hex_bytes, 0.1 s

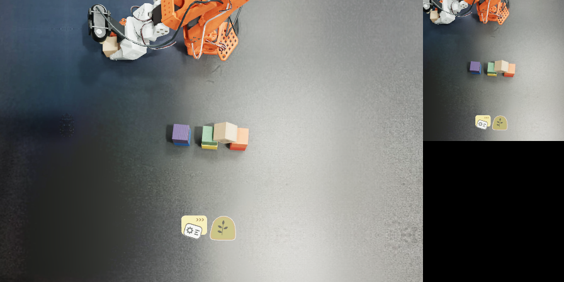R -195 686 343, -71 71 -6, 8 -1 -100, 38. Camera 705, 0 98 22, 100 0 0

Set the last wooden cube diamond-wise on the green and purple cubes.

7FE7F67FF8117F8811D66
